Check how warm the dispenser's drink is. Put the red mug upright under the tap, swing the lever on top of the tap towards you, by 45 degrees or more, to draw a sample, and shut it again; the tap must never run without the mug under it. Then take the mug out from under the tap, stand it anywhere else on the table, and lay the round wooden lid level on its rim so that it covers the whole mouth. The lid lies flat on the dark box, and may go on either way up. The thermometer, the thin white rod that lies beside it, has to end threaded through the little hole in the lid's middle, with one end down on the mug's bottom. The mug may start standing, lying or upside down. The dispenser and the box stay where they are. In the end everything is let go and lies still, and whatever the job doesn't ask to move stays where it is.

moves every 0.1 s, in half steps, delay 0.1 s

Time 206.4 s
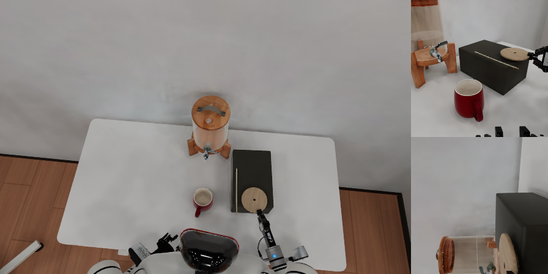C564 R554807321471503596500600497006e579757219 L479803292562551559569500428027e402727210

R440488479498488499495
R435496481500488500495
R436494490502488501495
R431498496500486500495
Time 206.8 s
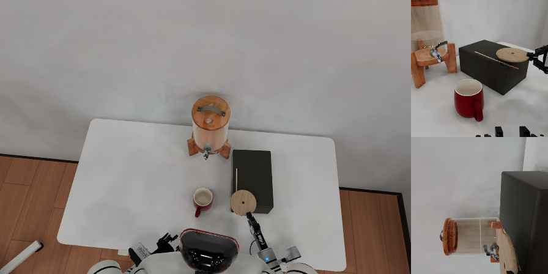C564 R542804317463503593501600497006e578755215 L479803292562551559569500428027e402727210

R437498498500486500495
R440502508502488501495
R435508517502488501495
R438508516502488501495
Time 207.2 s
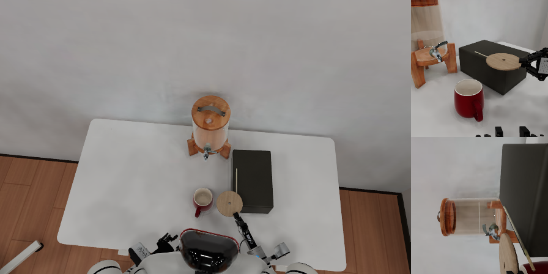C564 R529805317455504589502600497006e577757218 L479803292562551559569500428027e402727210

R443510523502488501495
R439516530500488500495e501526550
R439514530502488501495e500526554
R452514528502490501495
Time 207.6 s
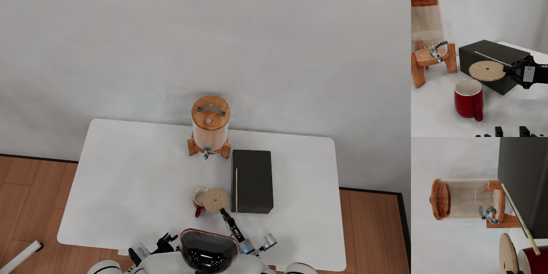C564 R517808322447504585502600497006e576762225 L479803292562551559569500428027e402727210

R460512524502492501495
R468508520502494501495
R475508515500494500495
R480504512
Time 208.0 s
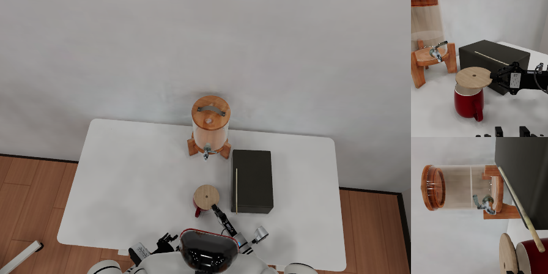C564 R509811326443503582502600497006e574765233 L479803292562551559569500428027e402727210

R488502508
R493506505e505506522
R497512503e504506527
R499512504502498501495
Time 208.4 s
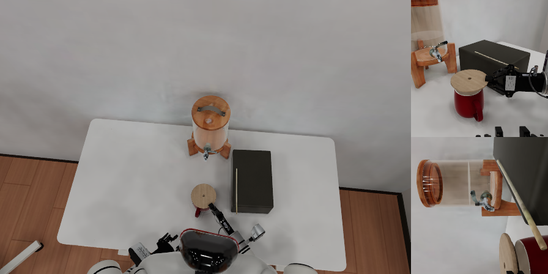C564 R507813328442504581502600497006e574766236 L479803292562551559569500428027e402727210

R497510503
R496508505
R497504503
hold
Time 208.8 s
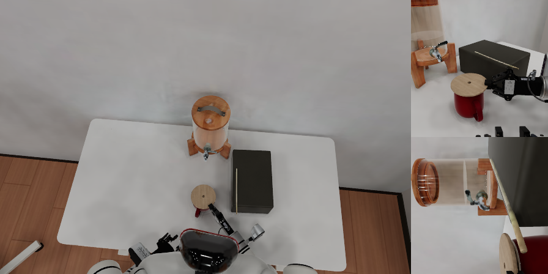C564 R506816328441504581502600497006e573767240 L479803292562551559569500428027e402727210

R500496503
hold
hold
hold
hold
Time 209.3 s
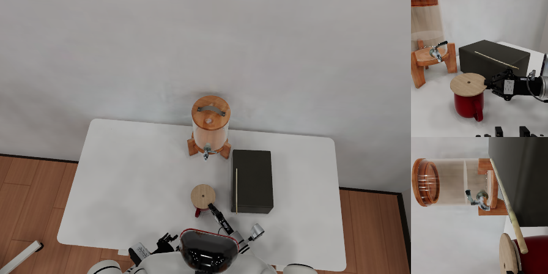C564 R506816328441503581502600498006e572768240 L479803292562551559569500428027e402727210

hold
R500502500
R500504500
R500504500500500500514
R501502498500500500509
R503500497500500500506
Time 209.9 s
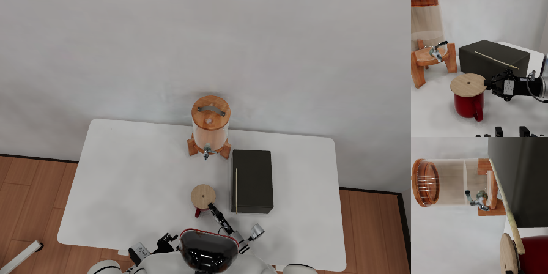C564 R506816328441503581502600498012e572768241 L479803292562551559569500428027e402727210

R504502495
R511502486e518496500
R517502475e523494493
R536500465498498499500
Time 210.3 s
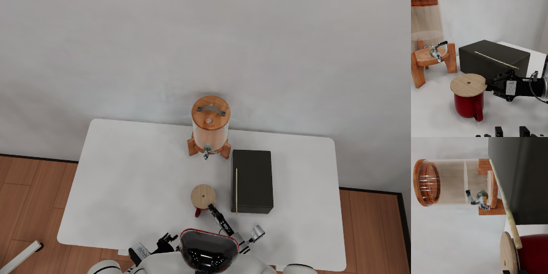C564 R507816326441503581501600498015e574767240 L479803292562551559569500428027e402727210

R548496451500494497500
R549500452498494496500
R552496458499492494505
R557490459499488494505
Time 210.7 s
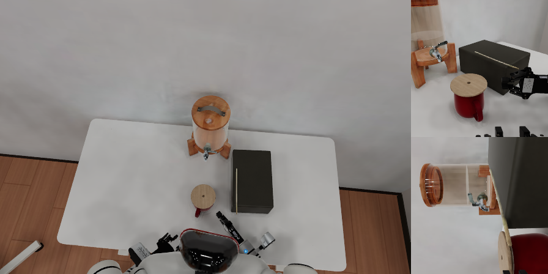C564 R516815318439503579502600498016e582764236 L479803292562551559569500428027e402727210

R559492463499486494500
R558492473499484492500
R555492483500482490500
R550492489502484491500
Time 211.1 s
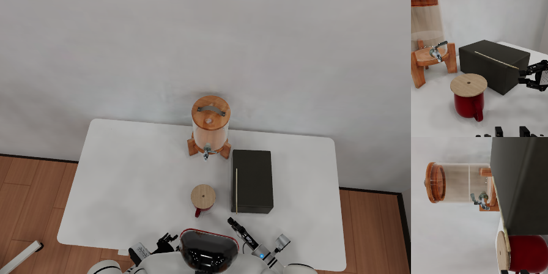C564 R527812312431506572506600497019e593758236 L479803292562551559569500428027e402727210

R533496504501486493500
R523500513498488493500
R517500517499488494500
R513500513501490496500
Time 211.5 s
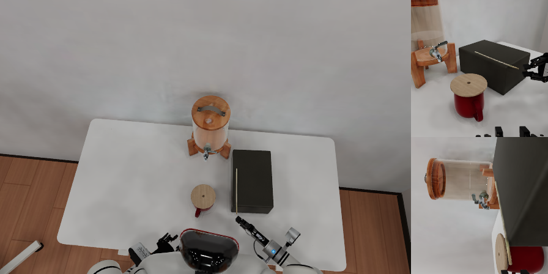C564 R534811314425509566510599498019e601754241 L479803292562551559569500428027e402727210

R510500510501492496500
R509500508501494496500
R511502509501494496500
R511502509498494496500
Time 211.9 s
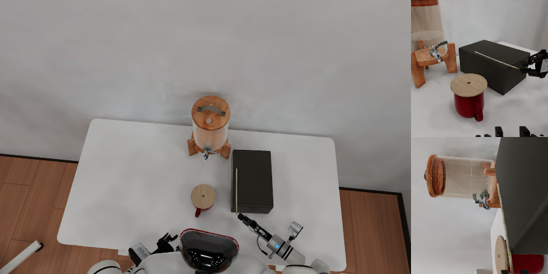C564 R536810316422510562512599499019e603753246 L479803292562551559569500428027e402727210

R509500508498494496500
R506502502
hold
R500504497
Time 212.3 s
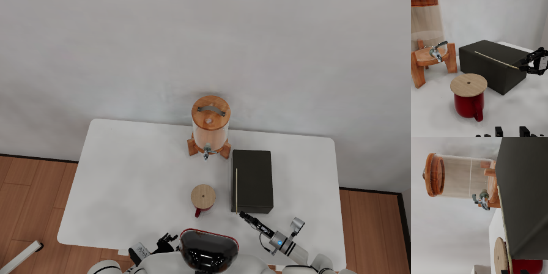C564 R537810318421512560514599499019e605752248 L479803292562551559569500428027e402727210

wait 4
R492502507
R484502513
R480500515
R483500512
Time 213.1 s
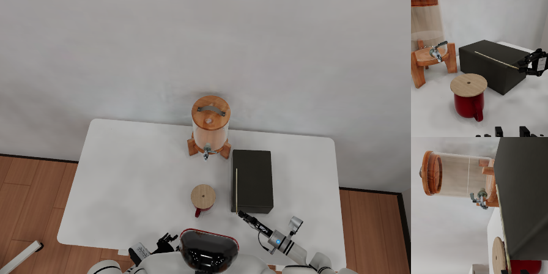C564 R536811319421513559515599498019e604752249 L479803292562551559569500428027e402727210

R487500510
R488498511
R487498513
R487498513
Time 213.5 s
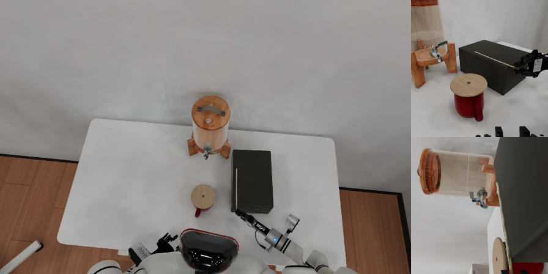C564 R533812320421513559515599498019e603753250 L479803292562551559569500428027e402727210

R490498510
R495498506
R497498503
R500498503502500501480
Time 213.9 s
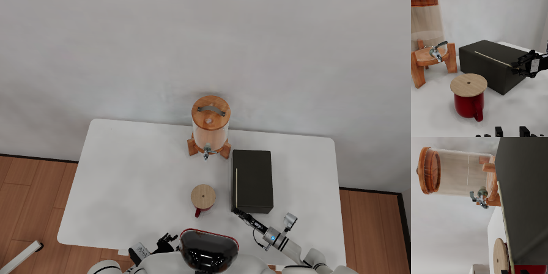C564 R532812322420513559514599498019e603753251 L479803292562551559569500428027e402727210

R500498503502500501480
R499498502502500501492
hold
hold
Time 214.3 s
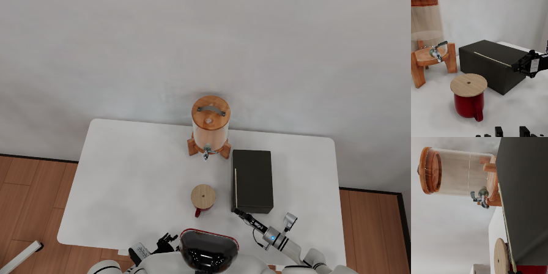C564 R531812322420512559514599499003e602754251 L479803292562551559569500428027e402727210

hold
hold
hold
hold
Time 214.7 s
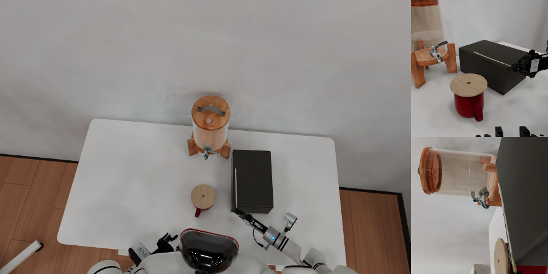C564 R531812322420512559514599499003e603753251 L479803292562551559569500428027e402727210

hold
R491462505494500498498
R481426510488500496498
R467416515481500492498
R455430520472500487498
R445428523472498487498
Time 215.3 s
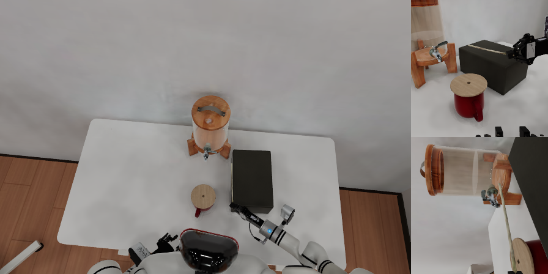C564 R525798325421521558517598488003e612742250 L479803292562551559569500428027e402727210

R446428526472496487498
R444428524470496486498
R441426525472496487498
R440426523472496487498
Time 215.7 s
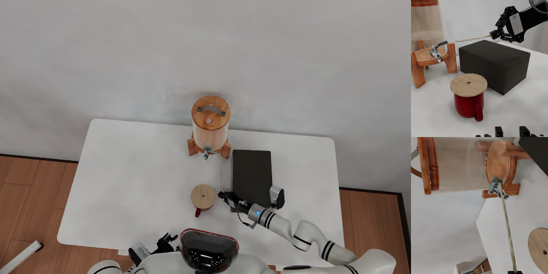C564 R513783331423539550524591466003e618729263 L479803292562551559569500428027e402727210

R440426523473496486498
R439422525474494487498
R439422525474494487498
R467452522452524508498
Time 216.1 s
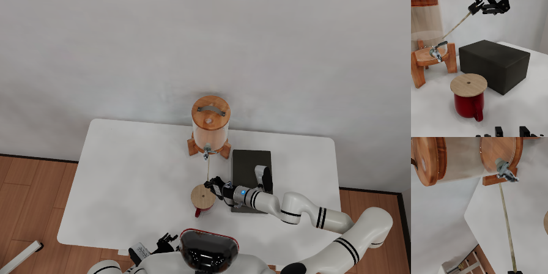C564 R501768335426555538531578446003e613713287 L479803292562551559569500428027e402727210

R490478512432552530498e494518508
R505510497420560535498e508558491
R504512495419564537498
R503508497421562537498
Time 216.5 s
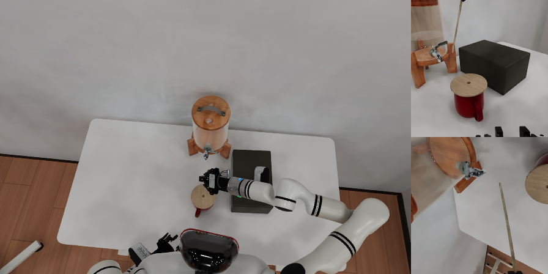C564 R498763338427558536490542410003e609709293 L479803292562551559569500428027e402727210

R501506496423560538498
R501514496455534520498
R503520497490506502498
R503520500
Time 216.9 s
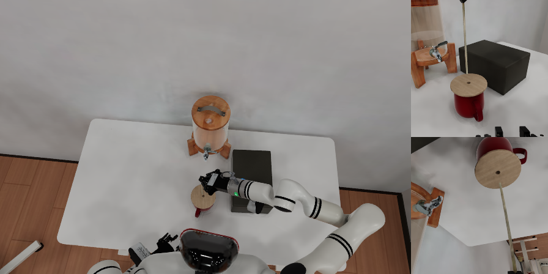C564 R498764338427558535456499410003e609717292 L479803292562551559569500428027e402727210

R503518500
R501518498
R501518498
R502514501
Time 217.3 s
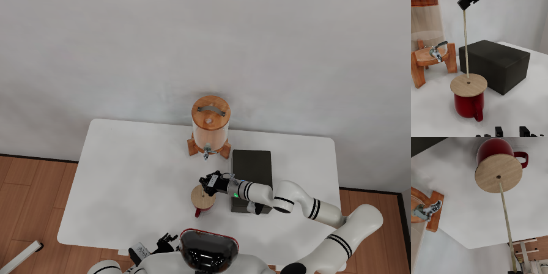C564 R498767337427558535456499410003e609720291 L479803292562551559569500428027e402727210

R502508501
R501504498
R501504498
hold
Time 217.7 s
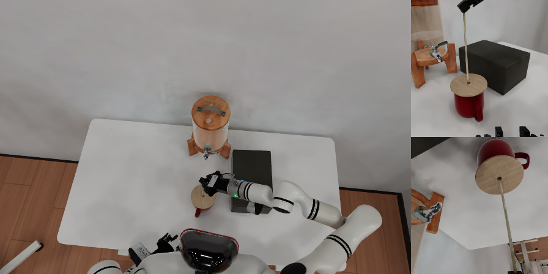C564 R498768338427558535456499410003e609721291 L479803292562551559569500428027e402727210

hold
hold
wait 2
R503504500
R504506501
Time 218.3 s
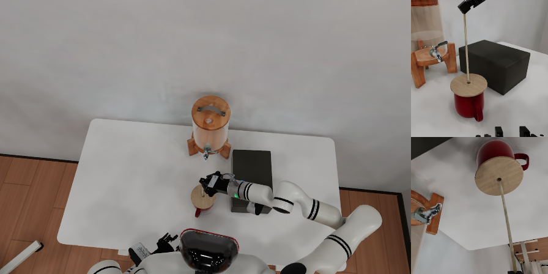C564 R498769338427559535456499410003e609721291 L479803292562551559569500428027e402727210

R503510503
R502512501
R500514500
R500512503
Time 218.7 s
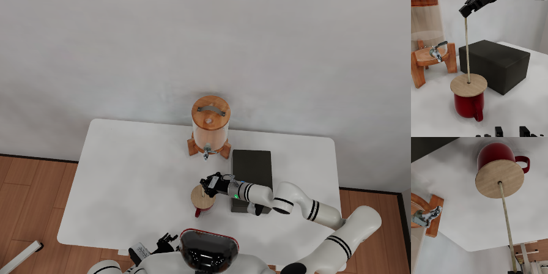C564 R498771337427559535456499410003e609722290 L479803292562551559569500428027e402727210

R500512503
R500514503
R502514501
R502514501
